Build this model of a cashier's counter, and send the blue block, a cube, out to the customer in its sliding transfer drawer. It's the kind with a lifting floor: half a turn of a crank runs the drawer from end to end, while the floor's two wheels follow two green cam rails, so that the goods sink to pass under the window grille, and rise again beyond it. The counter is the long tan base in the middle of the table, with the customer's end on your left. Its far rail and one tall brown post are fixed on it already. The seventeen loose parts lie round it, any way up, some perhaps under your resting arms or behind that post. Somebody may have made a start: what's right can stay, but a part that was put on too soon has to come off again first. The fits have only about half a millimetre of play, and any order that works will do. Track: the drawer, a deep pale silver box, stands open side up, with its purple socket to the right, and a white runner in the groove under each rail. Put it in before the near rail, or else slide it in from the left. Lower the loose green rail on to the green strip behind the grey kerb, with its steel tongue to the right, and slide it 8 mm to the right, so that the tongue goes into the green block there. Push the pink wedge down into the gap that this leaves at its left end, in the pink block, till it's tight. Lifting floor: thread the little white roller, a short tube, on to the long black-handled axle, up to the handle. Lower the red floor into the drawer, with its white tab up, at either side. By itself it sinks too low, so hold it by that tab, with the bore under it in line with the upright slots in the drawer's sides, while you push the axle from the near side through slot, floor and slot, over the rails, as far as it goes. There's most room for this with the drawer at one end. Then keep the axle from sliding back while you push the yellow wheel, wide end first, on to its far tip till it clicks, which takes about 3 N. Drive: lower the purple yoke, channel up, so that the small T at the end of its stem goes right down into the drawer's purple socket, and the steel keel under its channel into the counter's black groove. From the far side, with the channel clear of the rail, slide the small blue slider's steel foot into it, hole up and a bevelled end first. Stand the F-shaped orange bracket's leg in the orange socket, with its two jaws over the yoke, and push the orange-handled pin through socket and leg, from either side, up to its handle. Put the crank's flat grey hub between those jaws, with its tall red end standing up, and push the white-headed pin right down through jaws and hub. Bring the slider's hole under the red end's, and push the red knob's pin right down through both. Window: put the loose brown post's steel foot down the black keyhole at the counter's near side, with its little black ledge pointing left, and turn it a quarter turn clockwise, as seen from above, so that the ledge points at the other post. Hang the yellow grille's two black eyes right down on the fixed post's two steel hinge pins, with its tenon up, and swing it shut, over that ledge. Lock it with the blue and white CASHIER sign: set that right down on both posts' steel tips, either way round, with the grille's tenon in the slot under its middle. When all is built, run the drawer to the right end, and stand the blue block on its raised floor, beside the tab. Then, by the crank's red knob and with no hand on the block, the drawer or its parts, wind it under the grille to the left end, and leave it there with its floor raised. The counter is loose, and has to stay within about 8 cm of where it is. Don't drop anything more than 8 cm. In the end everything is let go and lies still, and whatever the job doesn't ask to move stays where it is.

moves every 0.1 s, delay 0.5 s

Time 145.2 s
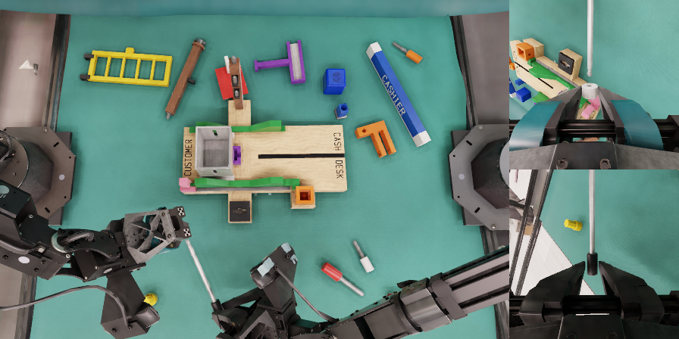C578 R487656224421561503556571543014 L473649254547586517418550473020

L501500496
L503500493
L503500493
L503501494
L502501496
L502501495
L502501494
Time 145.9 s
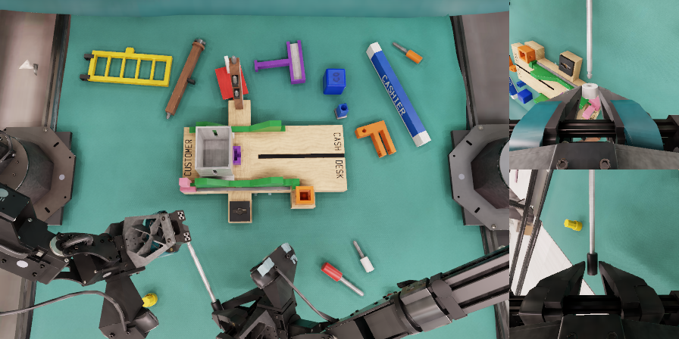C578 R487656224421561503556571543014 L473648252547587517418550474020

L503501493
R498500503 L502501493
R498500503 L503500492
R498500504 L502499492
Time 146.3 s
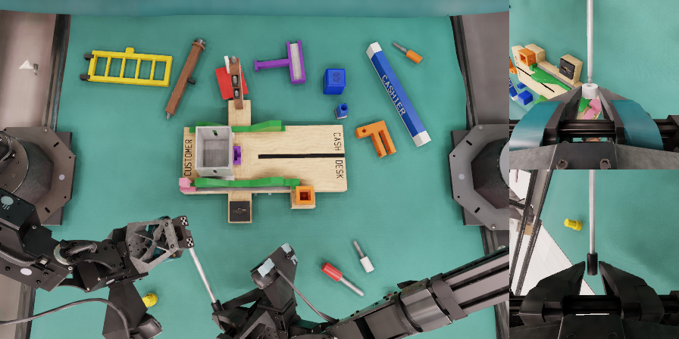C578 R487656224421561503556571543014 L474649251547587517417550474020

R498501505 L501499492
R497500505 L501499492
R497500504 L501499493
R498500504 L501498492
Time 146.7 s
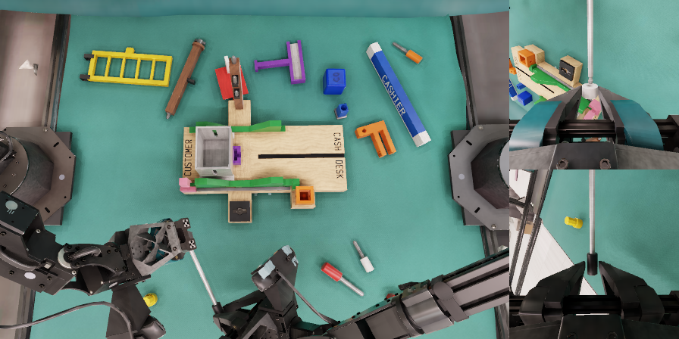C578 R487656223421561502556571543014 L475649250547587518417550473020

R497499504 L501498492
R497500505 L500499493
R498500504 L500499494
R497500505 L500499494
